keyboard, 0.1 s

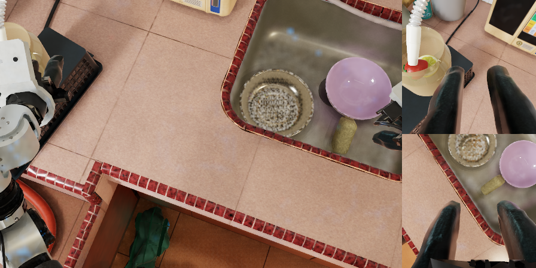R 306 748 259, -29 87 39, 82 1 58, 32. L -236 667 334, -2 52 85, 99 -12 10, 20. Camera 922, 0 95 32, 100 0 0

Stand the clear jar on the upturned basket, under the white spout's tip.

L> a1
